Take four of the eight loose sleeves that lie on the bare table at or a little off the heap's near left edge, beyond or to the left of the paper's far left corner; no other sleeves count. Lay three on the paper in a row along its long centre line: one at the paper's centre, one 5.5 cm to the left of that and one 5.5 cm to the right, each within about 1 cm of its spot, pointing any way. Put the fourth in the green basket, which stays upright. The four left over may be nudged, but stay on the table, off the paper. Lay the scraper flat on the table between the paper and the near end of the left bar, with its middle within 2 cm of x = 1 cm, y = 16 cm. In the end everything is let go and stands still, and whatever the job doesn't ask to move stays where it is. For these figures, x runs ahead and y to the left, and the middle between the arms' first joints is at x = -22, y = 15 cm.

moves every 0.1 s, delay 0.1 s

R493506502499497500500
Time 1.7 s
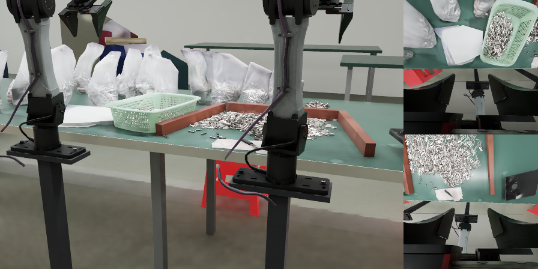C516 R574513509514589543595501468087 L409512571516588544594501465087

R487512503498495500500
R474524505495490499488
R463529507494486498488
R454536509495484496483
R452540510495484495490
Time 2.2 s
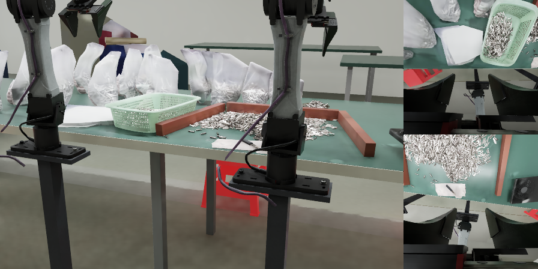C516 R564523511506593536598501482074 L409512571516588544594501465087

R453546511495483495484
R455548513495483495490
R458552514495483495484
R459555515495483496490
R463562516494483496484
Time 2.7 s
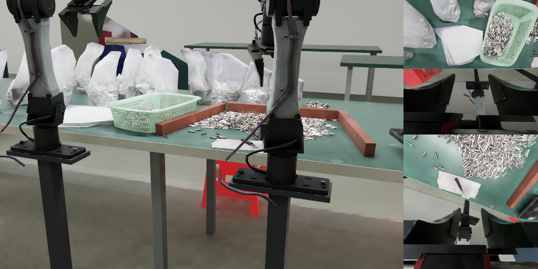C516 R541546514499597524599498515047 L409512571516588544594501465087

R467567515493483496490
R476564513494484496490
R483558512495483497495
R492544509497485497500
R496533507498487498500
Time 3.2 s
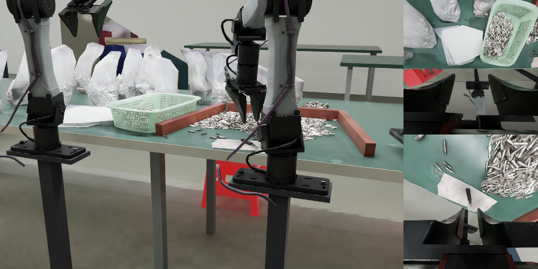C516 R531570517497599512594498534033 L409512571516588544594501465087

R498519503499491498500
R499510501499494499500
R499505497498496499500
R500504495497497499500
R500504494497497499500
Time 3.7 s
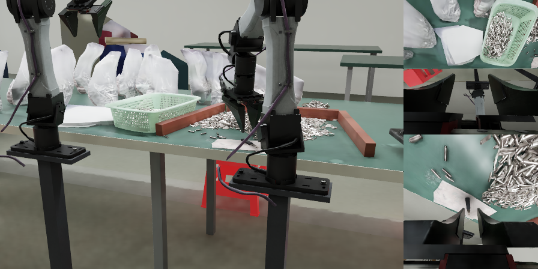C516 R530575520497599513591497540033 L409512571516588544594501465087

R500504494497497499500
R500504493497498499500
R500504493496498499500
R500504492496498499500
R500504492496498499500
R500504492496498499500
R500504492496498499500
R500504492496498499500
R500504493497498499500
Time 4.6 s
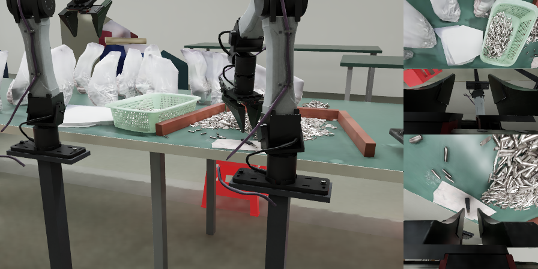C516 R530575520497599513591497541033 L409512571516588544594501465087

R500503494497499499500
R500502496
R500501497
R500500497
R501499497
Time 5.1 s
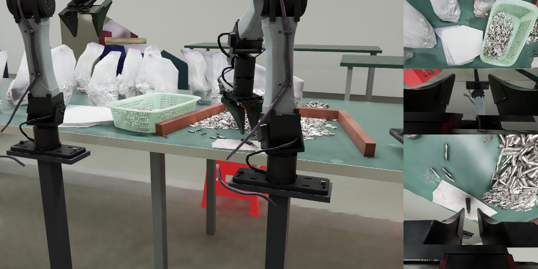C516 R530576519497599512591498542033 L409512571516588544594501465087

R501499497
R501499497
R501499497
R501499497
R501499497
R501499498
R500502496498499499500
R499504495498498499500
R498506494497497499500
R499509493496497498500
R500510493495498498500
R501511493495499498500
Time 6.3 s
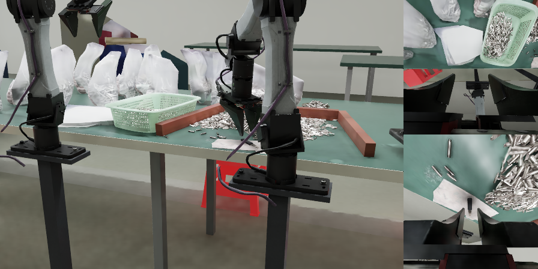C516 R529578518497599510589498545033 L409512571516588544594501465087

R502511494495499498500
R503510494495499498500
R503510494495500498500
R502510494495500498500
R502510494495500498500
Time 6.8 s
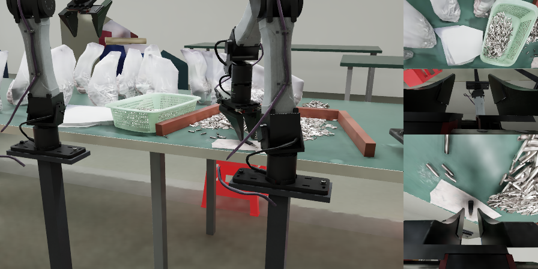C516 R529582516498600504589500545033 L409512571516588544594501465087

R502510494495500498500
R503509494495500498500
R503509494495500498500
R500500500500500500500
hold
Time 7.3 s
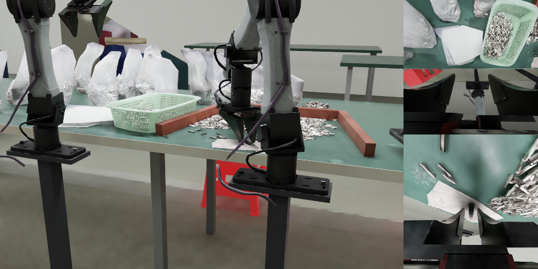C516 R529584516499600501589500546033 L409512571516588544594501465087

R500499500
R500498500
R500497500
R500496500
R500495500
R500494500
R500494501
R500494501
R500494500500500500467
R500494500500500500467
R499494501500500500484
R499494501500500500488
R499494501500500501488
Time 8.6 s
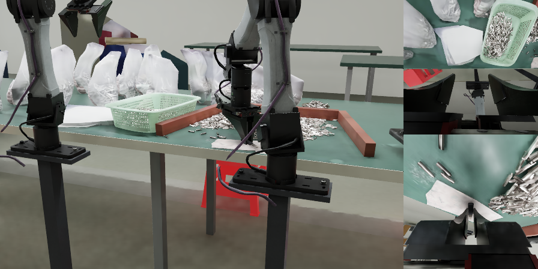C516 R529583516500600501589500546012 L409512571516588544594501465087

R498494502500500501488
R498484502
R498474503501501501490
R485459514502510501490
R473448523503519502490
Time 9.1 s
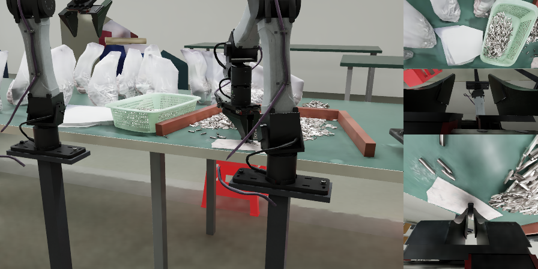C516 R529581515500600499589500545012 L409512571516588544594501465087

R451454534503530502490
R437470534499537502490
R426493528495543502490
R423502524495547502490
R429509515496547502490
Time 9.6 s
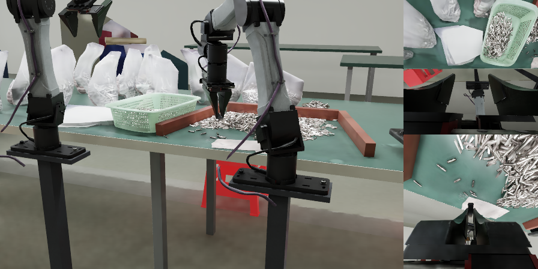C516 R507569532498600505599501517012 L409512571516588544594501465087

R436515511498547502490
R460520501498539502490
R480523497499532502490
R493515501501522502490
R496508504502515502490
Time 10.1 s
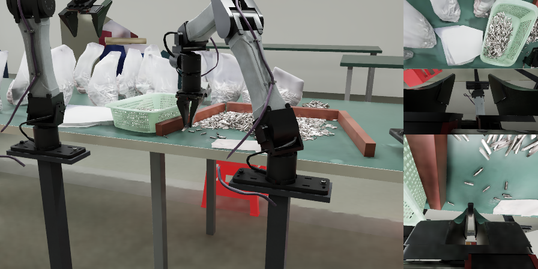C516 R488577532500600501597500476012 L409512571516588544594501465087

R495498510504509503490
R496496510504507503490
R497496508504505502490
R497496507503504502490
R498496506503504502490
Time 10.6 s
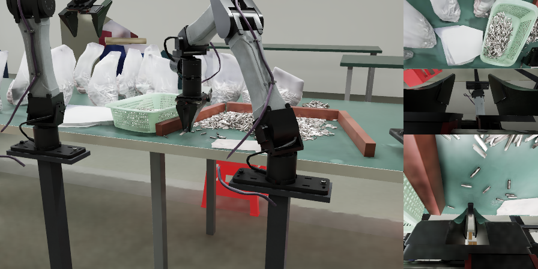C516 R488579532500600501595501469012 L409512571516588544594501465087

R499496506503504502490
R499496506503504502490
R499495506503504502490
R500495506503504502490
R499495506502504502490
R499495506502504502490
R499495505502504502490
R499495505502503502490
R499495505502503502490
R499495505502503502490
R499495505502503502490
R499495505502503502490
R498495505502503502490
R498495504502503502490
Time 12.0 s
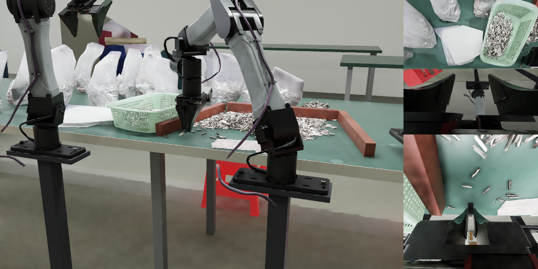C516 R488579533499600501595501468013 L409512571516588544594501465087

R499495504502502501490
R499495504502501501490
R499495504
R499495504
R498497505
R498500506503501502490
R498503505502501501490
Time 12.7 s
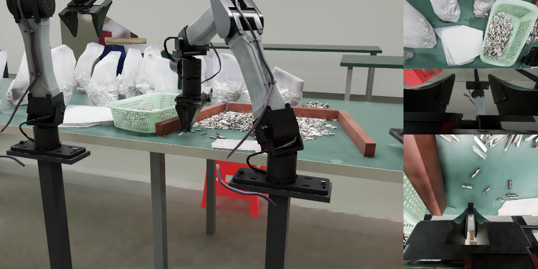C516 R487579533499600502594501467013 L409512571516588544594501465087

R499505504501501501490
R500508501499501500490
R501511499498501499490
R502513498497501499490
R502516497496501498490
R502516497496501498490
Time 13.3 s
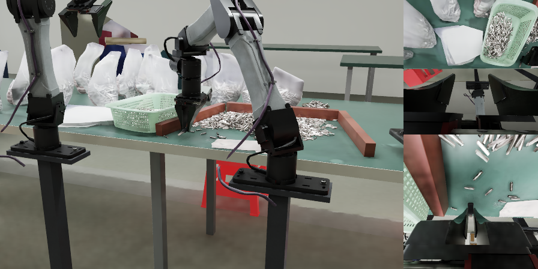C516 R487580534498600503594503467013 L409512571516588544594501465087

R503518497495501498490
R503517496495500498490
R503518496495500498490
R503518496495500498490
R503518496495500498490
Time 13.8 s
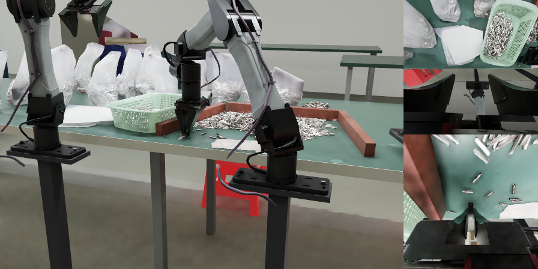C516 R487583533500600500594500466013 L409512571516588544594501465087

R504518496495500498490
R504518496496500498490
R504520495495500497490
R500500500500500500490
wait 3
R500501500500500500516
R500501500500500500516
R500501500500500500514
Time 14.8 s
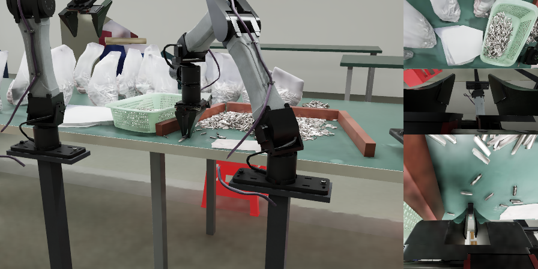C516 R487584533501600499594499466027 L409512571516588544594501465087

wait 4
R500492500500499500500
R500484500500498500500
R506468503501492500500
R511453506502486500500
R532456514503480500500
R554464520504476500500
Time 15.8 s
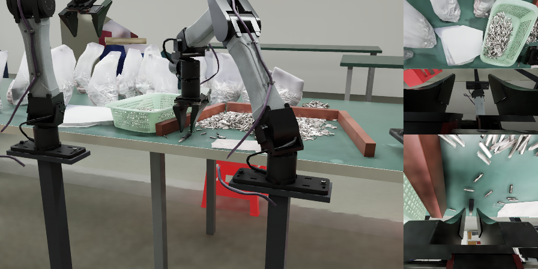C516 R488578536500600501597501475027 L409512571516588544594501465087

R564482519503474499493
R561494518504472500493
R538504509504474500500
R520509504504477500500
R505502505505483501500
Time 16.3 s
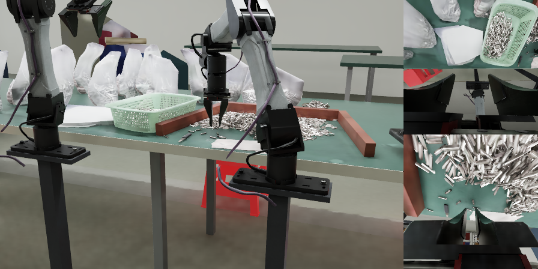C516 R509578541500600501600500495021 L409512571516588544594501465087

R500495507506489501500
R499491507506493501500
R499491504505495501500
R499490503504496501500
R499489503504496501500
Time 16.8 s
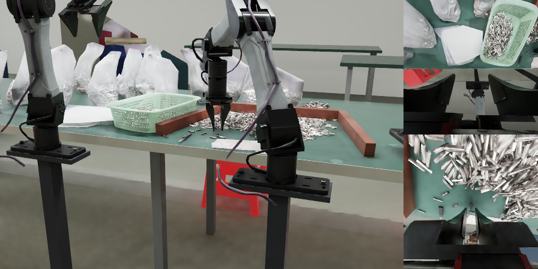C516 R510581541499600503600501504021 L409512571516588544594501465087

R499488503504496501500
R499488503504497501500
R499488503504497501500
R499488503504497501500
R499488503503497501500
R499488503503497501500
R499488502503497501500
R499488502503497501500
R499488503504497501500
R499488503504497501500
R499488503504498501500
R499488502503498501500
R499488502503498501500
R499488502503498501500
R499488502503498501500
R499488502503498501500
R500489502503498501500
